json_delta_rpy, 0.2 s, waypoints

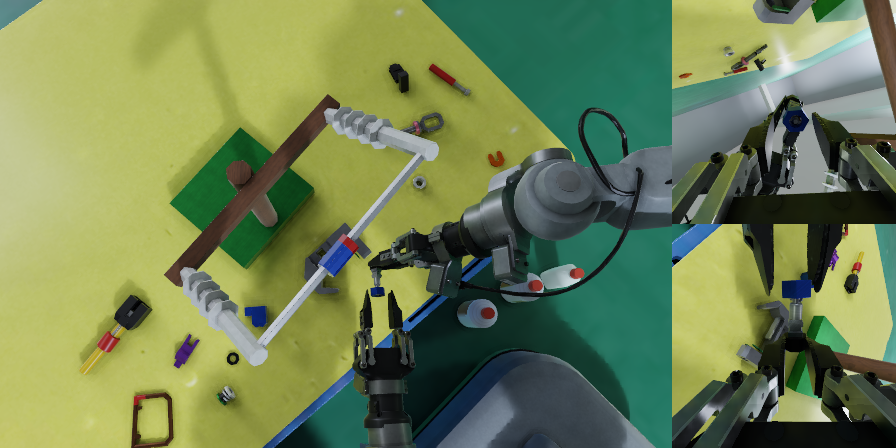R 485 -18 159, 35 61 -71, 57 47 68, 20. L 445 16 166, 75 -64 -15, 65 70 29, 35. Camera 463 91 957, 14 -13 -98, -67 -74 0

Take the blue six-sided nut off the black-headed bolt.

{"right": {"position": {"x": -0.1, "y": 0.0, "z": -0.1}, "grip": 0.00}, "left": {"position": {"x": 0.2, "y": 1.3, "z": -1.2}, "rotation": {"roll": -0.4, "pitch": -0.3, "yaw": -0.4}, "grip": 0.33}}
